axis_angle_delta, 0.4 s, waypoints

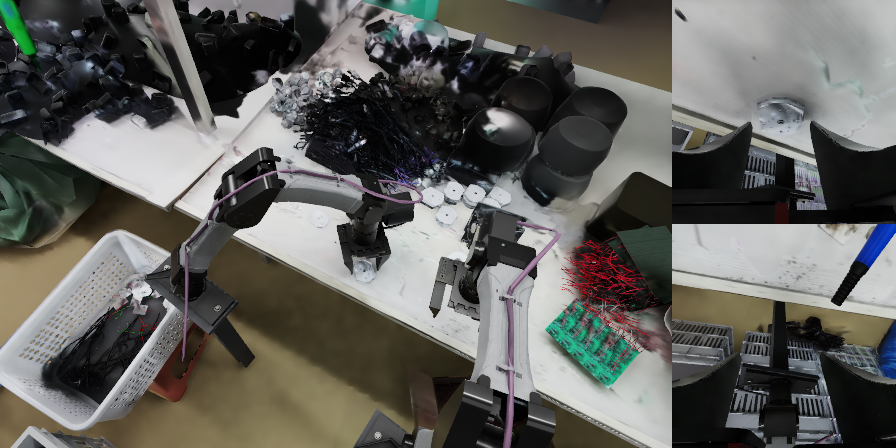R 255 -234 151, 13 4 -99, 30 -95 0, 86. L 293 8 23, -1 1 -100, 72 -70 -1, 63. Camera -92 -187 908, 43 31 -85, 59 -81 0

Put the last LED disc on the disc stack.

right position: 0.0 0.0 0.1; rotation: -0.10 0.97 -0.20 0.7; gripper: 8.7
left position: 1.1 -0.8 4.1; rotation: -0.04 -0.05 1.00 5.5
